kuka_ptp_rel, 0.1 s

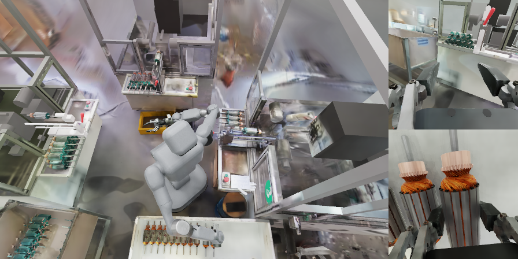R joints 9 76 -90 49 1 7 -49, 529 -100 33, 0 0 -100, 65 76 0, 53. L joints -66 38 -118 -91 61 -29 -25, -502 -31 403, -31 -95 0, -94 30 12, 65. Camera 440 -235 1852, -39 32 -86, 63 78 0

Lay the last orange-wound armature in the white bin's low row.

R: PTP_REL {A1 -0.19, A2 0.06, A3 -0.02, A4 -0.25, A5 -0.05, A6 0.16, A7 0.14}
R: GRIP(11.7)
L: GRIP(66.2)
